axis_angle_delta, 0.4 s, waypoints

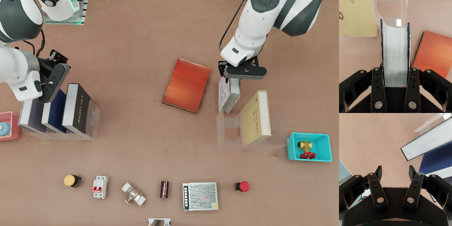R 487 -332 285, -37 15 -92, 76 -52 -40, 59. L 460 266 207, 15 0 -99, -5 -100 -1, 41. Camera 868 37 1045, -31 -1 -95, -2 100 0

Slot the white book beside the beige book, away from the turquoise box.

right position: 0.0 0.0 0.0; gripper: 6.0
left position: 10.5 0.6 1.3; rotation: 0.01 -0.06 1.00 1.4; gripper: 0.1
